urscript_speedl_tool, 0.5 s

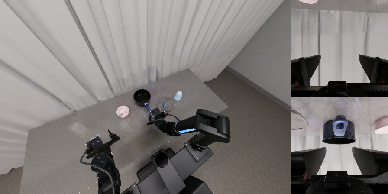R 61 732 286, -36 53 77, -91 -1 -42, 54. L -251 578 96, -49 34 80, -85 0 -52, 85. Camera 884, 0 85 52, 100 0 0

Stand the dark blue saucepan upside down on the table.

speedl(in_tool([0.023, 0.000, 0.041, 0.00, 0.00, 0.00]), a=5) # right
rq_move(92) # right
speedl(in_tool([0.000, 0.000, 0.000, 0.00, 0.00, 0.00]), a=5) # left
rq_move(0) # left
